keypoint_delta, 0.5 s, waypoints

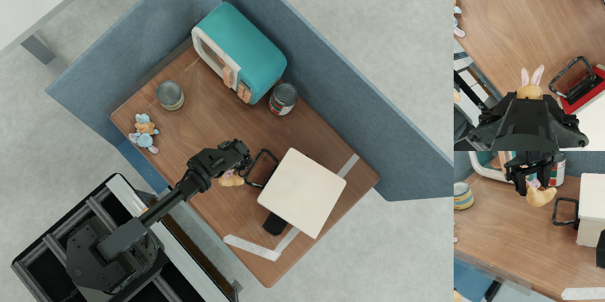R 1 803 101, -7 100 -4, 98 8 16, 35. Camera 947, 0 99 17, 100 0 0

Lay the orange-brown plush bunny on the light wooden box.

R626491461522500504454496492
